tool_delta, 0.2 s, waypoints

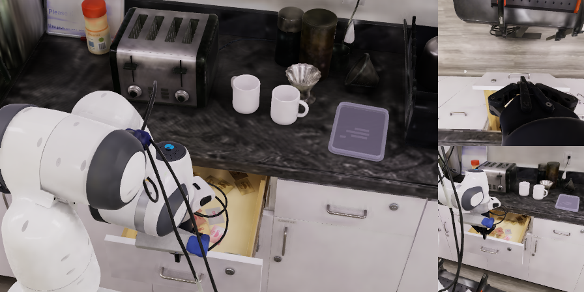R -94 1166 883, 1 100 2, -98 1 19, 0. Camera 1178, 0 68 73, 100 0 0

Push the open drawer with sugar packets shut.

R501507541499501501500
